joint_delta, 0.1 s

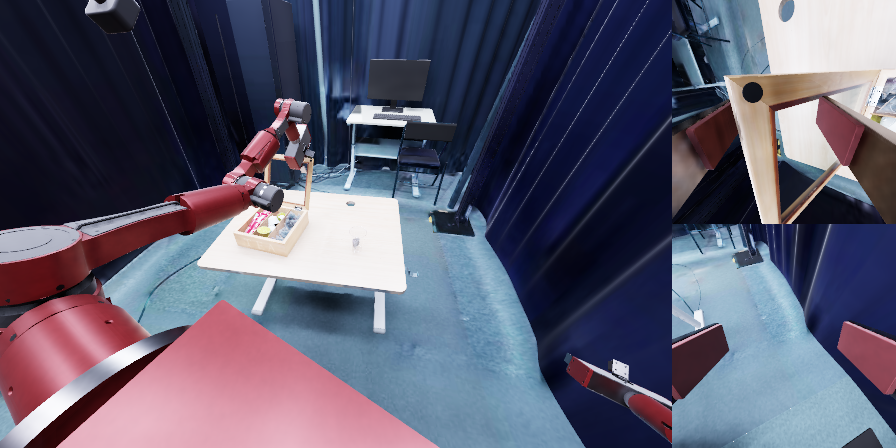R joints 114 -76 -83 -88 16 67 -7, 630 -437 -14, 74 -2 -67, -3 -100 0, 92. L joints -161 -79 95 -43 -6 84 82, 819 624 253, 48 11 -87, -84 -21 -50, 62. Torso joints 431. Base. Head 31 39. Camera 83 30 674, 67 40 -63, 51 -86 0

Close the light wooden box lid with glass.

L512501495454500528501495 B500500500 E499500
